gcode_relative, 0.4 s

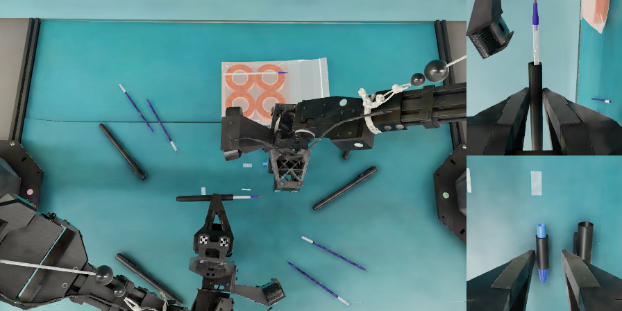R 71 -74 14, 1 13 -99, 100 1 1, 20. L -30 32 103, 99 -11 1, 1 4 -100, 9. Camera -167 7 801, 30 0 -95, 1 -100 0

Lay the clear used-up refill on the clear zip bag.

T1 G91 G1 X-1.2 Y4.7 Z42.7 A-0.1 B-0.1 C0.1 S19.7
T2 G91 G1 X0.0 Y0.3 Z0.0 A0.0 B0.0 C0.0 S0.0
